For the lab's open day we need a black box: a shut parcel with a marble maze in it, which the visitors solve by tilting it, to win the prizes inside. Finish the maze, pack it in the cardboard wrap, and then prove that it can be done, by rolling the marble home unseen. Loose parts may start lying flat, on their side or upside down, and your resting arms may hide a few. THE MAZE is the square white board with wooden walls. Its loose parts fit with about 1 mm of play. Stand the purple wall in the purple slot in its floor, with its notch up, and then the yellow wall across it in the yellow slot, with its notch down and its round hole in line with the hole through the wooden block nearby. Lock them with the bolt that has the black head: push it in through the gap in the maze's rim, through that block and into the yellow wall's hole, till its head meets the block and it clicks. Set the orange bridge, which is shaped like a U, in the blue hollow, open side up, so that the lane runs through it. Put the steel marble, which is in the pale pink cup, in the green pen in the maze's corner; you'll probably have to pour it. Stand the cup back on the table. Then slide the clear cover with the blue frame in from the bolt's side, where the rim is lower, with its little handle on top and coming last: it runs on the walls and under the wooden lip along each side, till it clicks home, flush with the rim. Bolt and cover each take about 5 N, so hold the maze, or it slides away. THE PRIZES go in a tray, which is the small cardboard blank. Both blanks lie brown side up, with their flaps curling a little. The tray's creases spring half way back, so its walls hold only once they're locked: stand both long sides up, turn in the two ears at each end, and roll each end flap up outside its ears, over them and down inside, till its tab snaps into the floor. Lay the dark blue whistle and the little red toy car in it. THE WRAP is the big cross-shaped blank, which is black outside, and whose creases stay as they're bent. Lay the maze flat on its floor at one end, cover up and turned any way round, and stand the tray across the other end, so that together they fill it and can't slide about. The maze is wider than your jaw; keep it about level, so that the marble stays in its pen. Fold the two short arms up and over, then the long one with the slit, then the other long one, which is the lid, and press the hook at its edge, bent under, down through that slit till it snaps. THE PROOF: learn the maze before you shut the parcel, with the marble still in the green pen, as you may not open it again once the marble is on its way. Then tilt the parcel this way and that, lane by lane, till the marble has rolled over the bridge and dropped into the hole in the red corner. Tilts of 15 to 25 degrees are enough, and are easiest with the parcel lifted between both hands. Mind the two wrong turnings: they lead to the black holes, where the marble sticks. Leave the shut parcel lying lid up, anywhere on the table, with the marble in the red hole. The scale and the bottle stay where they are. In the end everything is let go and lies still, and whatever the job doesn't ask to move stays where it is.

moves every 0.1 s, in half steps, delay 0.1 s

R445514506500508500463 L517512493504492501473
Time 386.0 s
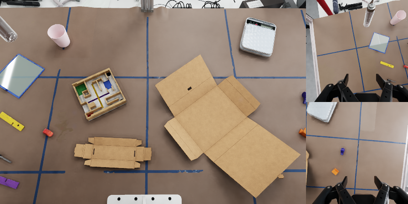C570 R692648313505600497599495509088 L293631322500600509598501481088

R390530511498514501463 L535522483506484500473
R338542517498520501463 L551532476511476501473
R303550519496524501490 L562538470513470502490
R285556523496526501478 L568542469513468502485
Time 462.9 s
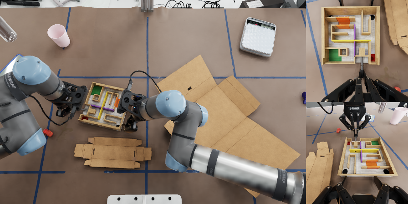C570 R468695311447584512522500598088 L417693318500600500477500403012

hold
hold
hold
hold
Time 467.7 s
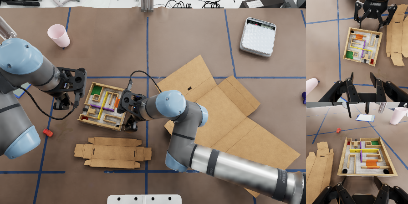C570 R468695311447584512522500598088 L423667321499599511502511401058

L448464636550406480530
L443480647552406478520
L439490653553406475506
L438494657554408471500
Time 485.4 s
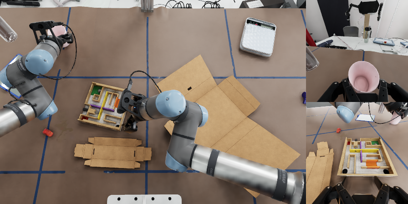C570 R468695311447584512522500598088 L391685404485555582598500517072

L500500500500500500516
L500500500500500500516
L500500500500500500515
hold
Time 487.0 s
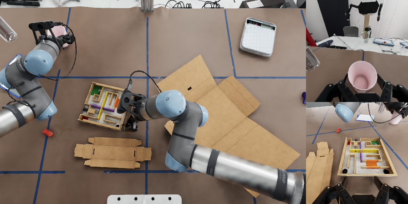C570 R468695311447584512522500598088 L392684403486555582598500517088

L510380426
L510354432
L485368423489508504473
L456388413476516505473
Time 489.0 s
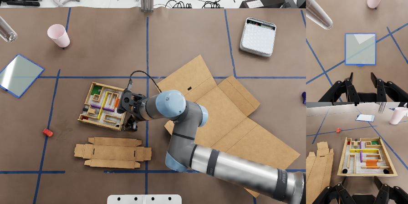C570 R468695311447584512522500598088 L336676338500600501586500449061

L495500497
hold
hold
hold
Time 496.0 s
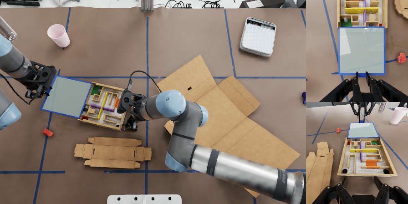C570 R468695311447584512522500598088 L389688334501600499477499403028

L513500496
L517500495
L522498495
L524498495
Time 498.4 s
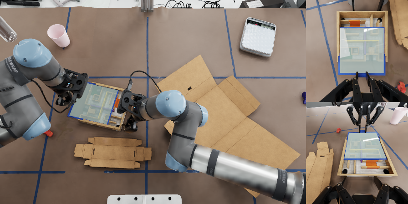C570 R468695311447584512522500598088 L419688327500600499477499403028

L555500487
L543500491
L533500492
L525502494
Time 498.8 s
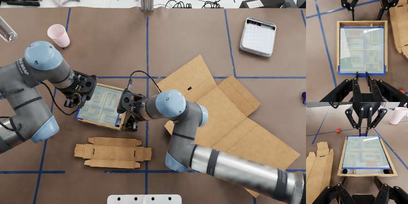C570 R468695311447584512522500598088 L426688325500600499477499403028

L524500495
L516500497
L510500499
L504502501
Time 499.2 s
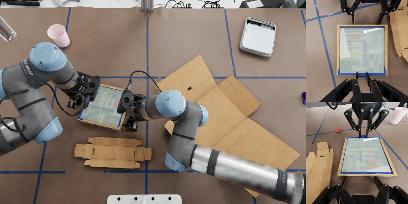C570 R468695311447584512522500598088 L429688324501600499477499403028

L502502499
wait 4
R496496499 L506498498501500497490
R492490500501498502500 L509496495501502496490
R492474500 L509478495
R494458500 L509460495
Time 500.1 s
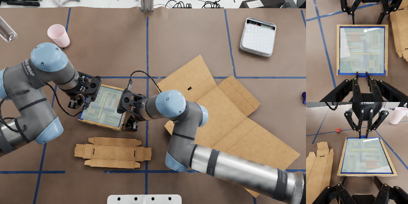C570 R468695311447584512522500598088 L429688324500600499477499403028

R503430501501496502500 L517434493499500496490
R511406501 L523412493499496498490
R523384501501492502500 L534390489499494498490
R534370500501490502500 L542374487499492498490
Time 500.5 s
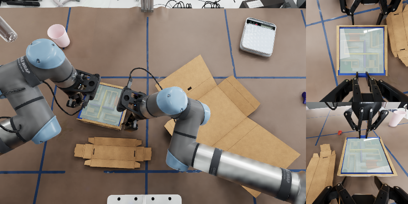C570 R469691311447584512521500598088 L430684324501600499477500403028

R547368502501486502500 L555372483499488498490
R559372501501484502500 L565374480499486498490
R580392502501478502500 L586394473499482498490
R599410503501474502500 L603412468499478498490
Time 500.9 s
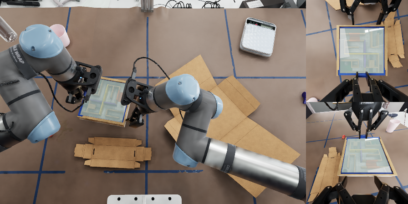C570 R475675312447584509516500599088 L435668322500600499482499402028

R622436502501470502500 L626438461499472496490
R639458503501466502500 L643460454501468497490
R650472504501462502500 L656474450501464497490
R656480504501460502500 L664482449501462497490
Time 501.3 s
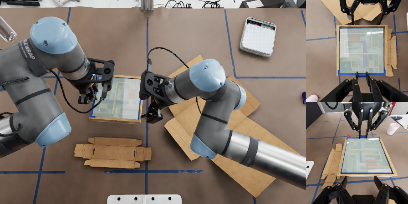C570 R489667312446584503505500600088 L449660318501600499494499400028

R659484505501458502500 L668488448499462498490
R661486505501458502500 L670490447499460498490
R661486505501458502500 L673492449499460498490
R659488505501458502500 L674492448499460498490
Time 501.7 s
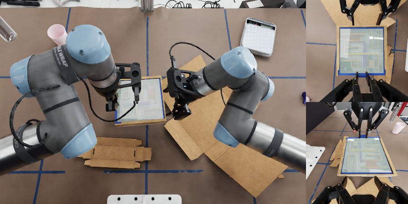C570 R509666313447584494488500599088 L468659312501600500510499401028

R658488503501458502500 L674492448499460498490
R656488504499458503500 L675492450501460497490
R654488503499458503500 L675492450501460497490
R652490503499458503500 L676492452502460499490
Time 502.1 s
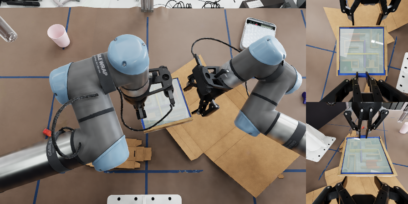C570 R529665314448584485472500596088 L488658306501600500527499404028

R645498503499460503500 L668498454502462499490
R637504502499462503500 L661502459500464500490
R624512501499466503500 L648512463499468498490
R613520501501470502500 L635520469501472497490
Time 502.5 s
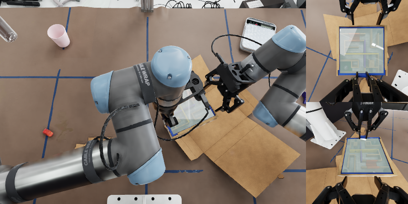C570 R545665315451584477458500591088 L506658301501600500541500409028

R602528500501472502500 L625526472501474497490
R596532500500474500500 L618532474501474497490
R592536501498474501500 L614534475502476499490
R590538499498474501500 L612536478502476499490
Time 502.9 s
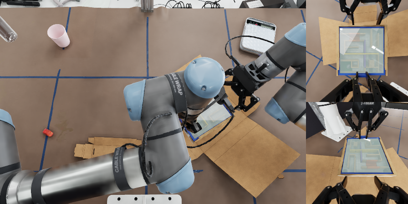C570 R560668316454584471446500584088 L523662296501600500552499415028

R567528500498480501500 L585526484502482499490
R544518499499486503500 L560518490502488499490
R524510497499492503500 L535508498501492497490
R510504497 L519502500
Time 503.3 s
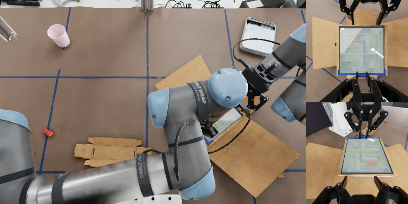C570 R569672316457584467439500580088 L534665293501600500559500419028

R503500497 L511500503
L506498505
L504498505
L504496505
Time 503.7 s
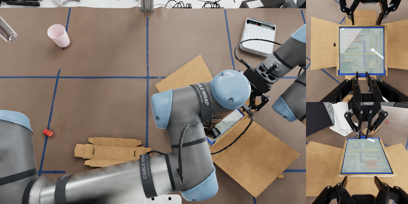C570 R570673316457584466438500579088 L536666293501600500560499420028

L502496506
R497498497 L502496506
R497498497 L502496506
R497498497 L502496506
R497498497 L502496506
R497498497 L502496506
R497498497 L502496506
R499518496 L504516507502502499490
R501538496500502500500 L504536507
R501556496 L504556507500504500490
R499568496 L502568508
R499574496 L502572508
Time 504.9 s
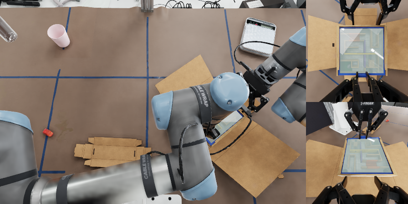C570 R571677316457584467439500579088 L536670293501600500560499420028

R496576495 L502574506
R494576495 L500576506
R494576495 L500576506
R492562496 L500562506
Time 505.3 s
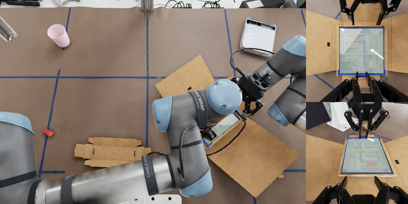C570 R571685316457584467439500580088 L536677293501600500559499419028

R493548498 L500548506
R493534498 L500536506
R493526498 L500528506
R493518498 L500518506
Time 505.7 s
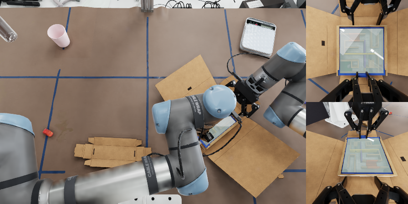C570 R571692316457584467439500580088 L536685293501600500559499419028

R494510495 L500510506
R495506497 L502504506
R495502497 L502502506
R495500497 L502500506
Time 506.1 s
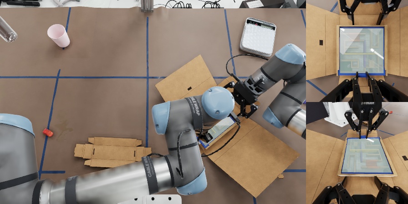C570 R571694316457584467439500580088 L536687293501600500559499419028

R495500497 L502498506
R495500497 L502498506
R495500497 L500498506
R495500497 L500498506
R495498497 L500498506
R493498498 L502498506
R493498498 L502498506
R493498498 L502498506
R497498499 L499500504
R500496500 L497500505
R505496503 L497502503
R508494504500502500500 L495502504
R508494504 L495502504500500500522
R506496505 L494504502500500500522
R505496503 L494504502500500500522
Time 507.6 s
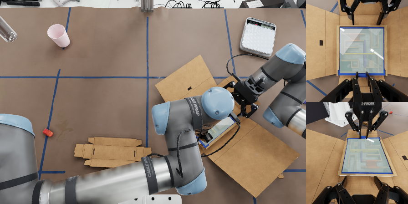C570 R571694316457584467439500579088 L536687293501600500559499419028

R503498503 L494504502500500500522
L496502501500500500518
L496502501
hold
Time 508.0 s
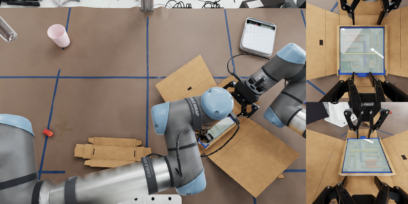C570 R572694316457584467440500580088 L536688293501600500559499419050

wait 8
R513476509 L500468500
R527450519 L500438500
R532410523 L500392500
R532378523 L500358500
R516350518 L458362494501506497520
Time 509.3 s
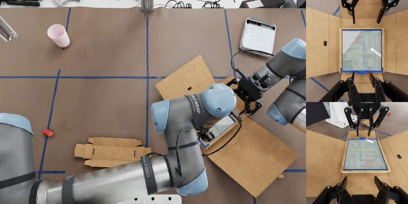C570 R574688318457584468440500580088 L536681293502600500559499419051

R499330511500504500500 L418374486502514493519
R440354496502512499500 L363412477502522487519
R386384483504520499500 L321446470503528484519
R334426472506528498500 L293470466504532480507
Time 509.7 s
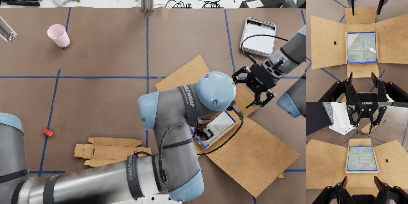C570 R574670320456584469441500581088 L528666292504600501555498417067

R301458465506532498500 L277484462506534479500
R277476462506534498500 L271490462506536479500
R266488460506534498500 L268492461507536477500
R261492459506536500500 L268494461506536477500
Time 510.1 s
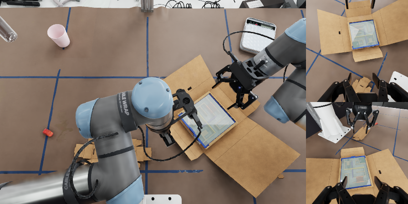C570 R556664317455586475450499587088 L505664289512599502544496410070

R259496458506536500500 L267494459507536477500
R259496458506536500500 L267494459506536477500
R259496458506536500500 L267494459507536477500
R259496458506536500500 L269494458506536477500
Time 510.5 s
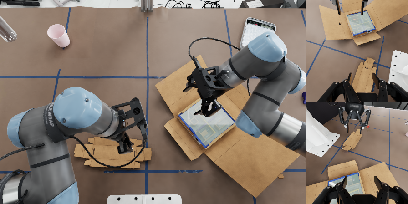C570 R524663312452587486466496594088 L474664284523597502528495404070

R261496457506536500500 L269494458507536477500
R260498455506536500500 L278506460507536477500
R262502456506536500500 L287520461507536477500
R278522460504536501500 L313558466510536478500
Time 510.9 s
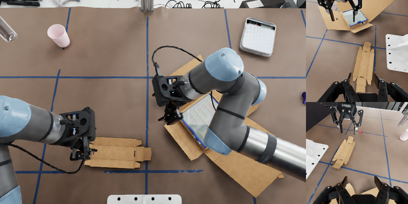C570 R495663307451587496480494598088 L446664279532595500513496401070

R293544461504536501500 L336594471510536478500
R329590467504536501500 L383588480507528483500
R358630473505534503500 L422566486505518488500
R402612480505526503500 L455540491502510493500
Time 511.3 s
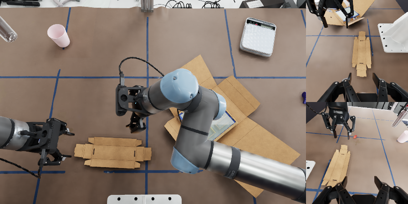C570 R471669303451587505495491600088 L427673276540591498498499400070

R439584485503518501500 L477520494501506497500
R465550490503510501500 L489510497
R481526493 L493506498
R490512495 L497504499
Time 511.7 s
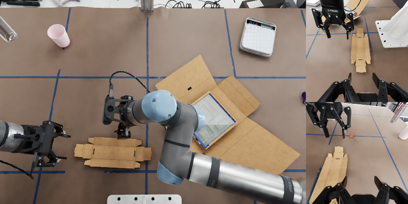C570 R462680302451586511504490599088 L423676275542591498495500400070

R492504496
R495502497
hold
hold
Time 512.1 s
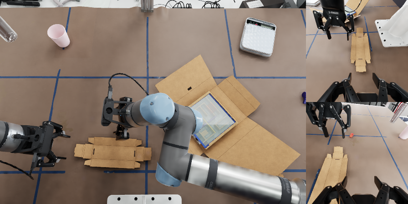C570 R461681301451586512505489599088 L423676275542591498495500400070

hold
hold
hold
hold
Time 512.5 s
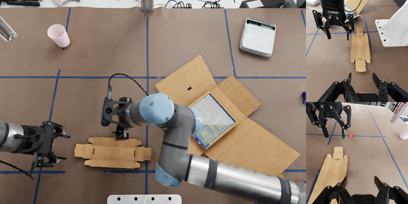C570 R461681301451586512505489599088 L423677275542591498495500400070

hold
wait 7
L496520499
L494540495
L503562495
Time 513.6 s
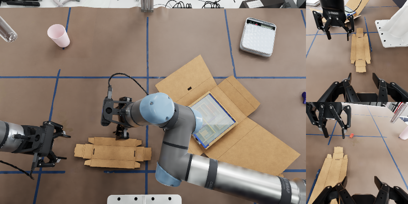C570 R461681301451586511505490599088 L423676275542591498495500400070

L517576495
L528586496
L535590498
L530576497
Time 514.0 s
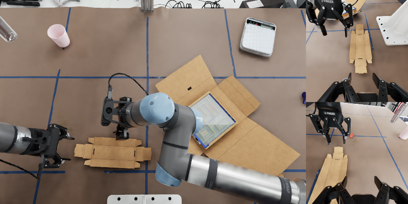C570 R461681301451586511505489599088 L424685274542591498495500400070

L527560498
L516538499
L510522499
L506512498
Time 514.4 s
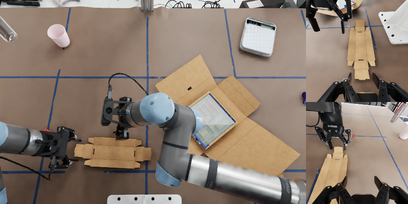C570 R461681301451586512505489599088 L427693274542591498495500400070

L502506499
L502504499
hold
hold
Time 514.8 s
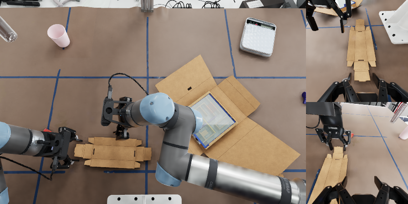C570 R461681301451586512505489599088 L428694274542591498495500400070

hold
L500500500500500500460
L498500501500500500460
L498500501500500500460
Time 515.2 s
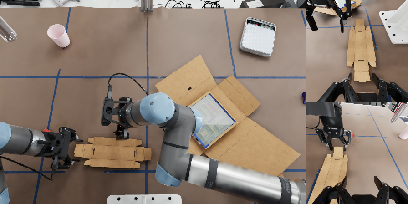C570 R461681301451586512505489599088 L428694274542591498495500400070

L498498501
L500498500500500500460
L500498500500500500460
L500498500500500500460
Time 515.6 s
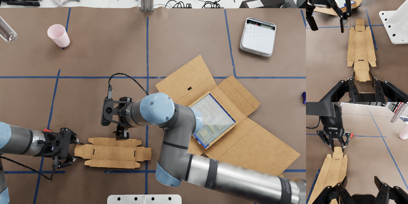C570 R461681301451586512505489599088 L428694274542591498495500400047

L500498500500500500460
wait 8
L488502521
L478502543
L467502563
L460500575
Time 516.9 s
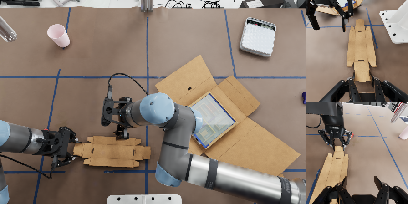C570 R461681301451586511505489599088 L427694276542591498495500400047

L458498582
L455498585
L456498587
L454498588
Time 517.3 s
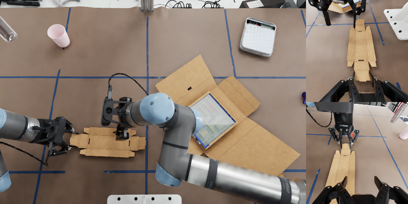C570 R461681301451586511505489599088 L422694285542591498495500400047

L454498588
L454500588
L454500588
L454500588
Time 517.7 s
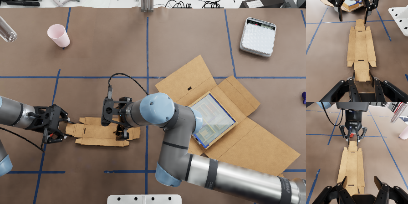C570 R461681301451586511505489599088 L416694296542591498495500400047

L466498567
L476498545
L487498527
L493500513
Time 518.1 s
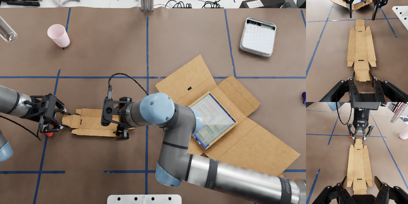C570 R461681301451586511505489599088 L412694304542591498495500400047

L498500507500500500521
L499500503500500500521
L501500502500500500521
L500500500500500500521
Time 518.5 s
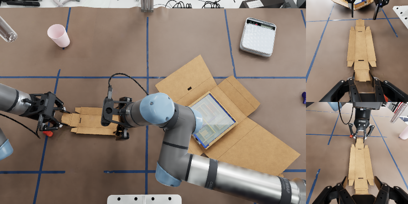C570 R461681301451586511505489599088 L411693305542591498495500400049

L502500499500500500519
hold
hold
hold
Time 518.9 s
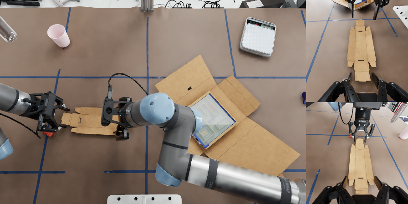C570 R461681301451586511505489599088 L411693305542591498495500400068

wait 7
L486474502
L475450501
L480440502493484498460
L490438501484468497460
L515454500473446494460
L537468499462428493490
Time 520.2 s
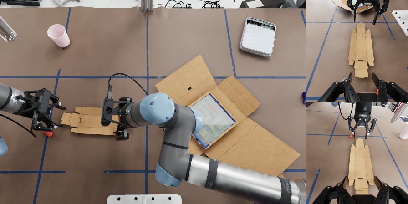C570 R461681301451586511505489599088 L410687305543590498500497400062

L554480498456414493460
L565486499451408490460
L570490497447404491472
L570494497445402492472
